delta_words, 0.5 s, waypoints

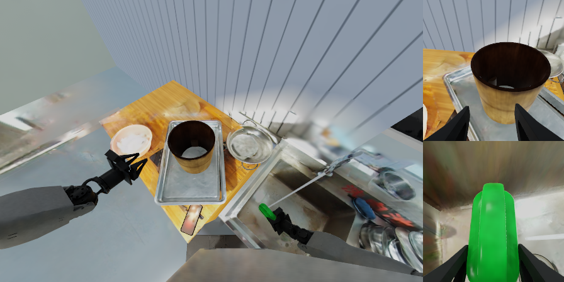R 360 978 111, -38 74 55, 82 0 57, 50. L -279 539 269, 53 28 80, 83 1 -55, 45. Base. Camera 1201, 1 84 55, 100 -1 0

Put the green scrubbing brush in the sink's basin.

R right 6 down 115 near 11 tipnear 2 cw 4 tipright 1 close 41 L right 0 tipaway 0 open 1 B500500500
